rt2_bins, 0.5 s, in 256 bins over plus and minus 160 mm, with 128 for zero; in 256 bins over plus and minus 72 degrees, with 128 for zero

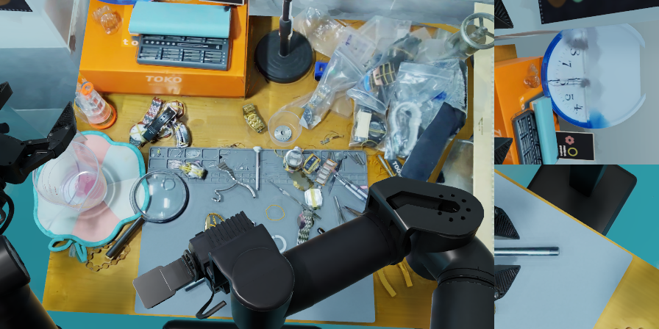R 227 68 55, -8 13 -99, 85 53 0, 27. L 488 340 239, 93 -23 -28, -25 -97 -2, 103. Camera 162 -4 987, 28 2 -96, 6 -100 0

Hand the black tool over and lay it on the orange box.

0 128 128 112 128 128 128 193 128 128 128 128 128 128 0
